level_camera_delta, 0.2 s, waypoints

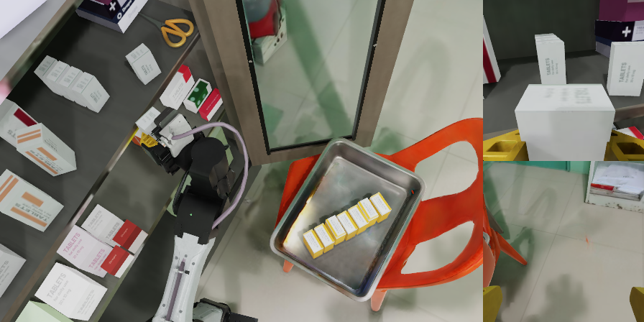R 554 970 155, 18 55 82, 98 -1 -22, 94. L -266 767 399, -75 3 66, 66 5 75, 39. Camera 1289, -11 92 38, 99 12 0

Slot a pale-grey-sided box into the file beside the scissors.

R500500500500500500500 L479471515504495498461
